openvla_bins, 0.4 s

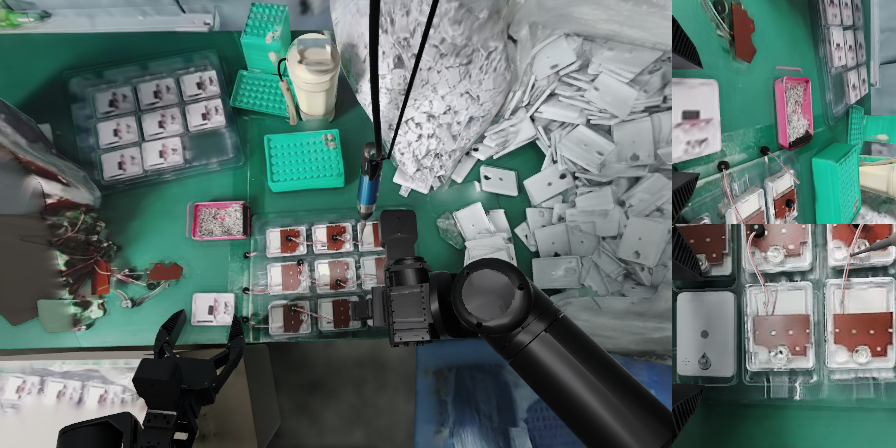R 88 146 717, -1 26 97, 100 -4 2, 80. L -208 150 718, 8 -68 73, 100 9 -2, 82. Camera 755, 0 -25 -97

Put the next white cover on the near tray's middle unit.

184 101 111 165 120 110 215 105 67 114 111 123 108 221
